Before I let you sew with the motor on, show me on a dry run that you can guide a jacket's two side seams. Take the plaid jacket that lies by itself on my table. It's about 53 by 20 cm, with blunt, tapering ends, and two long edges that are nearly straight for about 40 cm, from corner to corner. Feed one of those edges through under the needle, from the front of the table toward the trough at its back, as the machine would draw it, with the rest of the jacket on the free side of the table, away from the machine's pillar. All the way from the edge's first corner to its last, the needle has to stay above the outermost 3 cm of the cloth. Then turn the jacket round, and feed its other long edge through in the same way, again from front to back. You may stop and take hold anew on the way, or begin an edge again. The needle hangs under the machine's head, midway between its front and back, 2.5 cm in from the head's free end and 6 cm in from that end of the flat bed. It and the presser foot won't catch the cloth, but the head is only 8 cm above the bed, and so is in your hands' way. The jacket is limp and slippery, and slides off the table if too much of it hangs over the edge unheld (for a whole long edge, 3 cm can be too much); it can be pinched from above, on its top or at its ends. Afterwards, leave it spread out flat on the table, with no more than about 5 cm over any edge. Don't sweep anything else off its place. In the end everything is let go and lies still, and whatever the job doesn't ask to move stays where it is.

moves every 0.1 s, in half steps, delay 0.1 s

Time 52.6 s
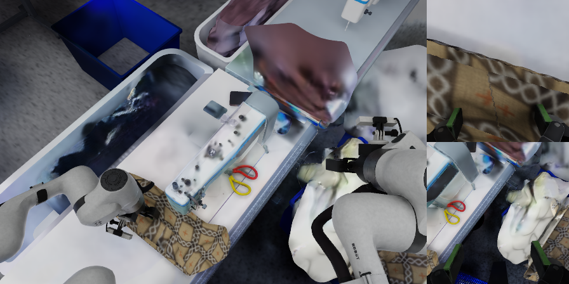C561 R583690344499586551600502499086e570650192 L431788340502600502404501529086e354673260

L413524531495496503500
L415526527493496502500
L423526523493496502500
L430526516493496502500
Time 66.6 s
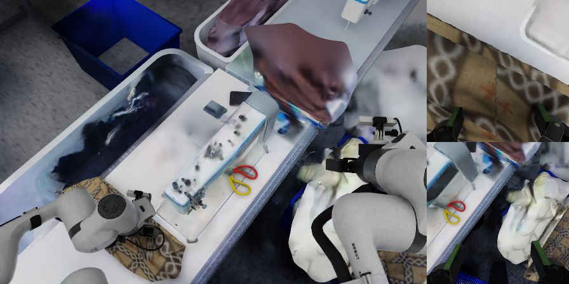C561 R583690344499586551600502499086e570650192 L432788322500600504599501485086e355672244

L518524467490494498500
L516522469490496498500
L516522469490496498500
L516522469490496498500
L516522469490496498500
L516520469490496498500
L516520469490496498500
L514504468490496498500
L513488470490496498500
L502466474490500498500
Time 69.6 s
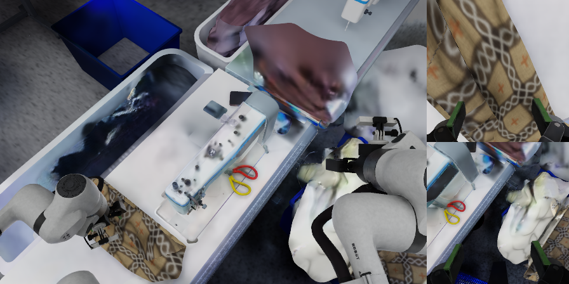C561 R583690344499586551600502499086e570650192 L405776329497600500407497464086e357676226

L475500517498622493500
L485500511498584493500
L494500507499548496500
L503498503499522496500
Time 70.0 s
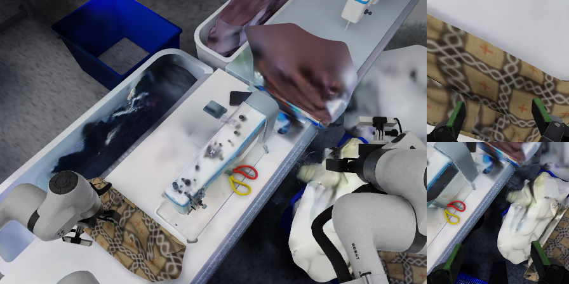C561 R583690344499586551600502499086e570650192 L401777331498600500402498518086e357678225

L506498501499510496500
L506498501499504496500
L506498501
L505498503
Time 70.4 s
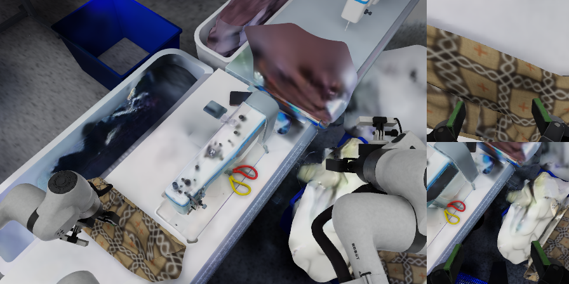C561 R583690344499586551600502499086e570650192 L401777331498600499403498524086e356679225

L505498503
L503498503
hold
hold
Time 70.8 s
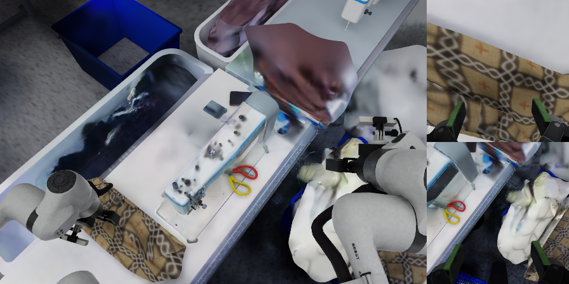C561 R583690344499586551600502499086e570650192 L401777331500600500403500524086e356681225

hold
hold
hold
L493514504
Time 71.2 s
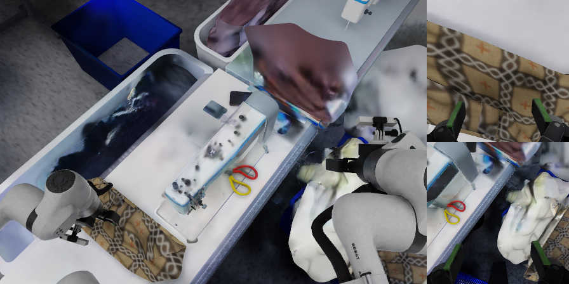C561 R583690344499586551600502499086e570650192 L401777331500600499403501524086e356682225

L487526511
L487538513
L488540516
L494536517
L498524518506502501500
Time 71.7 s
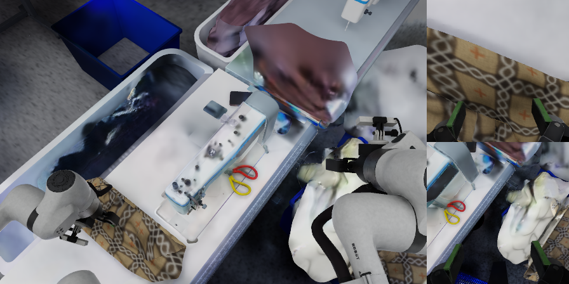C561 R583690344499586551600502499086e570650192 L400782331501600496403502524086e355683227

L498518518508500502500
L498516516508500502500
L498518516508500502500
L501520515508500502500
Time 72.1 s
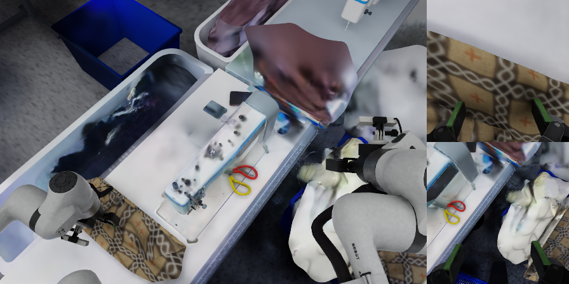C561 R583690344499586551600502499086e570650192 L399785331500600496403501525086e354684228

L502522517508500502500
L501520515506498501500
L501518515506498501500
L501516515506498499500
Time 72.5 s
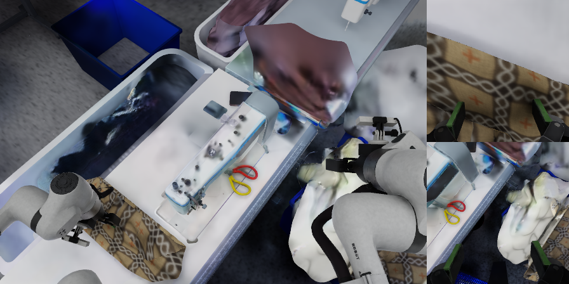C561 R583690344499586551600502499086e570650192 L399786332500600497403501525086e354684229

L501514515506498499500
L501514513506498501500
L501512513506498501500
L501512513506498501500
L501512513506498501500
L501512513506498501500
L501512513506498501500
L501516513506498501500
L501520513506498501500
L501524513506498501500
L514524511506498501500
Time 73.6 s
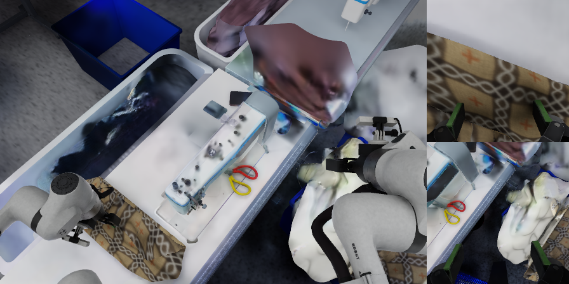C561 R583690344499586551600502499086e570650192 L399787332500600497403501525086e354684229

L526524510506496499500
L548524507506496499500
L569524502
L593524498
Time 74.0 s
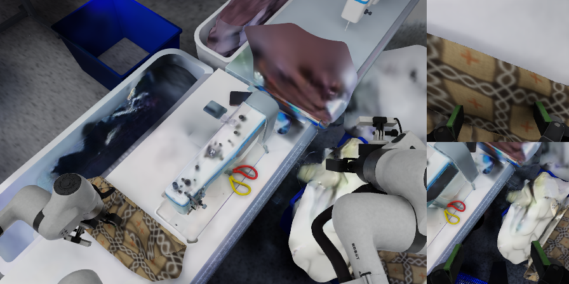C561 R583690344499586551600502499086e570650192 L401788332499600498403500525086e353685231

L610526489503498497500e487498563
L617528483e488496569
L617528476
L614528472500500498500
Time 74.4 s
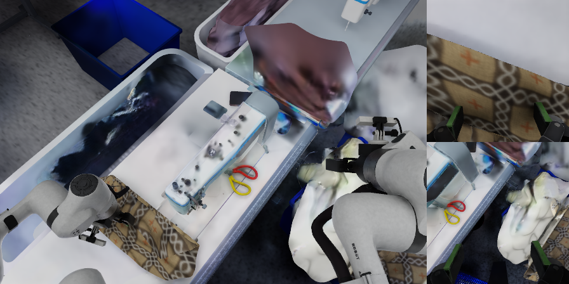C561 R583690344499586551600502499086e570650192 L413788333499600499403499526086e351685238

L611528467
L608530460
L609528456
L610528452499498498500
